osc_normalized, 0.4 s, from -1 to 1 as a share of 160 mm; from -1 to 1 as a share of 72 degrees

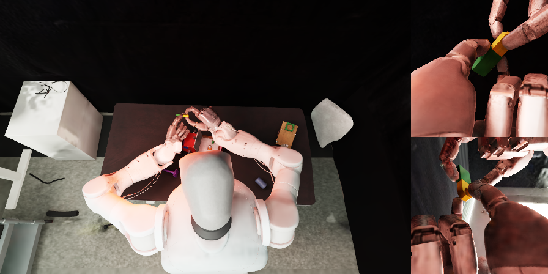R 506 88 280, 31 92 -24, -74 7 -67, 17, tips -49 -80 194, -47 -105 195, -28 -77 96, -8 -81 90, 9 -89 81. L 513 109 269, 51 -54 67, 55 -39 -74, 19, tips -50 79 193, -50 108 194, -29 79 95, -10 81 92, 9 88 82. Camera -14 21 1248, 38 -2 -92, -5 -100 0

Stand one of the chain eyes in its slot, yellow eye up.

[-0.004, 0.009, -0.014, -0.005, 0.000, 0.002, 1.00, 0.021, -0.034, -0.019, 0.016, 0.038, -0.018, 0.000, 0.000, 0.000, 0.000, 0.000, 0.000, 0.000, 0.000, 0.000, 0.001, 0.006, 0.000, 0.000, 0.000, 0.002, 0.90, 0.000, 0.000, 0.000, 0.000, 0.000, 0.000, 0.000, 0.000, 0.000, 0.000, 0.000, 0.000, 0.000, 0.000, 0.000]
